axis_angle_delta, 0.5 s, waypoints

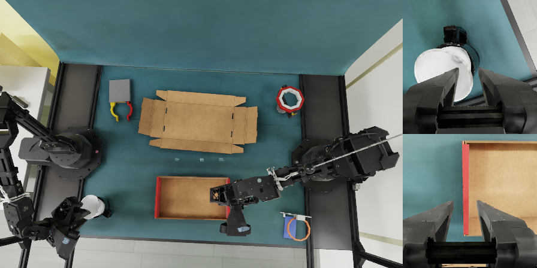R -144 -126 98, -11 1 -99, -3 100 1, 29. L -231 366 96, 10 -41 -91, -87 41 -28, 25. Camera -151 -23 1026, 24 1 -97, 5 -100 0

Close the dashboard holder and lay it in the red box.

right position: 0.0 0.0 0.0; rotation: 0.65 -0.51 0.56 0.1; gripper: 3.0
left position: 0.5 1.7 5.7; rotation: 0.03 -0.90 0.44 2.0; gripper: 3.5
